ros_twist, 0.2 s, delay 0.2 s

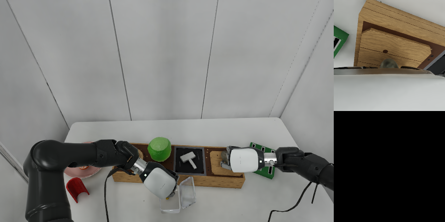R 488 -224 112, 44 12 -89, -25 97 0, 35, tips -60 124 174, -54 182 166, -41 122 106, -58 127 97, -85 124 93. L 400 26 100, 51 -37 -77, -75 -64 -19, 16, tips -6 135 183, -6 171 179, 5 124 115, 24 129 113, 45 130 116. Camera 13 36 834, 74 -1 -68, -2 -100 -1

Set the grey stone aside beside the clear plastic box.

right_twist: {linear: {x: 0.002, y: 0.002, z: 0.030}, angular: {x: 0.00, y: 0.00, z: 0.00}}
right_gripper: {position: 0.000}
right_thumb: {thumb_x: 0.000, thumb_y: 0.000, thumb_z: 0.000}
right_index: {index_x: 0.000, index_y: 0.000, index_z: 0.000}
right_middle: {middle_x: 0.000, middle_y: 0.000, middle_z: 0.000}
right_ring: {ring_x: 0.000, ring_y: 0.000, ring_z: 0.000}
right_little: {little_x: 0.000, little_y: 0.000, little_z: 0.000}
left_twist: {linear: {x: -0.001, y: -0.001, z: 0.002}, angular: {x: 0.01, y: 0.03, z: 0.02}}
left_gripper: {position: 0.023}
left_thumb: {thumb_x: 0.000, thumb_y: 0.000, thumb_z: 0.000}
left_index: {index_x: 0.000, index_y: 0.000, index_z: 0.000}
left_middle: {middle_x: 0.000, middle_y: 0.000, middle_z: 0.000}
left_ring: {ring_x: 0.000, ring_y: 0.000, ring_z: 0.000}
left_little: {little_x: 0.000, little_y: 0.000, little_z: 0.000}
